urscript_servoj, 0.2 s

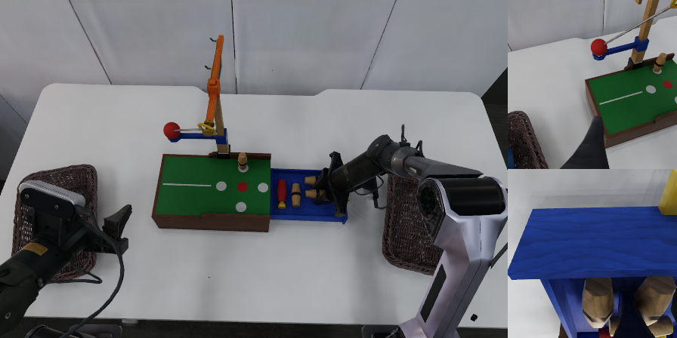R joints 2 118 -66 38 47 67, 357 -188 61, 1 49 -87, -100 5 2, 34. L joints -16 34 -30 -6 32 6, 219 231 320, 80 -28 -53, -33 -95 0, 70. Camera -20 -15 884, 48 -1 -88, -1 -100 1
servoj([0.0370, 2.0678, -1.1601, 0.6656, 0.8164, 1.1686]) # right
rq_move(168) # right
servoj([-0.2807, 0.5954, -0.5285, -0.0989, 0.5571, 0.1118]) # left
rq_move(76) # left

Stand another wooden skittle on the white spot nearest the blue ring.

servoj([0.0442, 2.0671, -1.1598, 0.6704, 0.8023, 1.1551]) # right
rq_move(255) # right
rq_move(74) # left
